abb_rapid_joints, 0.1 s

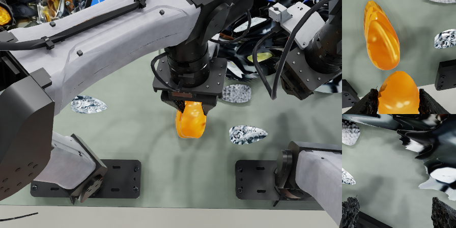R joints -4 69 48 -71 -2 -40, 166 -193 101, -4 4 -100, 57 -82 -5, 66. L joints -46 90 62 -73 18 -36, 115 -10 103, -34 -9 -94, -14 -98 14, 38. Camera -36 2 704, 22 4 -97, 1 -100 -4
T_ROB_R: MoveAbsJ [-4.5,68.8,48.2,-71.2,-1.9,-40.0], vmax, fine, tool0;
T_ROB_R: g_MoveTo 66.3;
T_ROB_L: MoveAbsJ [-46.0,89.8,62.3,-72.8,17.9,-36.0], vmax, fine, tool0;
T_ROB_L: g_MoveTo 38.1;

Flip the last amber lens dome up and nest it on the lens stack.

T_ROB_R: MoveAbsJ [-4.3,68.2,47.6,-70.2,0.1,-38.2], vmax, fine, tool0;
T_ROB_R: g_MoveTo 66.7;
T_ROB_L: MoveAbsJ [-46.4,92.9,58.4,-67.7,12.6,-46.5], vmax, fine, tool0;
T_ROB_L: g_MoveTo 35.7;
